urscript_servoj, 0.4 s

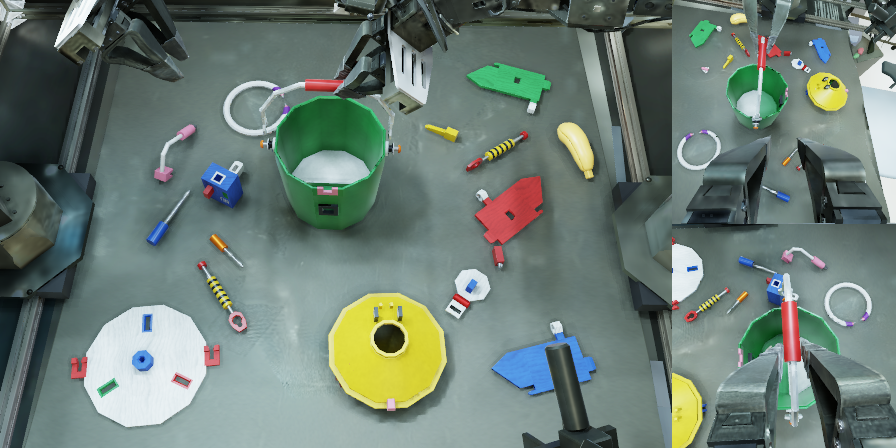R joints -15 -4 13 14 36 -21, 88 12 254, 2 71 -70, 100 -2 1, 13. L joints 36 -34 26 146 -70 -144, 66 186 313, -16 -67 -73, -98 2 20, 25. Camera -374 3 836, 44 2 -90, 3 -100 -1
servoj([-0.2540, -0.0650, 0.2217, 0.2486, 0.6351, -0.3650]) # right
rq_move(205) # right
servoj([0.6272, -0.5917, 0.4625, 2.5553, -1.2282, -2.5104]) # left
rq_move(155) # left

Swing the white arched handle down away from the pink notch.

servoj([-0.2559, -0.0581, 0.2607, 0.2620, 0.5994, -0.3824]) # right
rq_move(255) # right
servoj([0.5537, -0.6620, 0.4988, 2.7064, -1.2021, -2.5715]) # left
rq_move(152) # left
